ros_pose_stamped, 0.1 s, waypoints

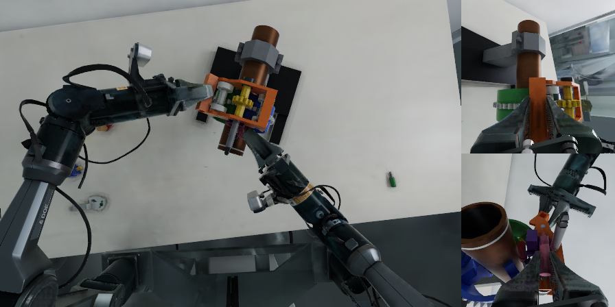R 336 -52 240, 78 62 -1, -2 4 100, 11. L 430 33 241, 23 -86 -45, -17 -49 85, 20. Camera 296 -17 696, 2 1 -100, -5 -100 -1
right_pose: {position: {x: 0.3360, y: -0.0519, z: 0.2398}, orientation: {x: 0.294, y: 0.645, z: 0.628, w: 0.319}}
right_gripper: {position: 0.0114}
left_pose: {position: {x: 0.4297, y: 0.0334, z: 0.2412}, orientation: {x: 0.851, y: -0.015, z: 0.143, w: 0.504}}
left_gripper: {position: 0.0200}

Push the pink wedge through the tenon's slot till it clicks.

right_pose: {position: {x: 0.3405, y: -0.0394, z: 0.2393}, orientation: {x: 0.288, y: 0.648, z: 0.630, w: 0.317}}
right_gripper: {position: 0.0000}
left_pose: {position: {x: 0.4293, y: 0.0326, z: 0.2408}, orientation: {x: 0.854, y: -0.020, z: 0.140, w: 0.501}}
left_gripper: {position: 0.0000}
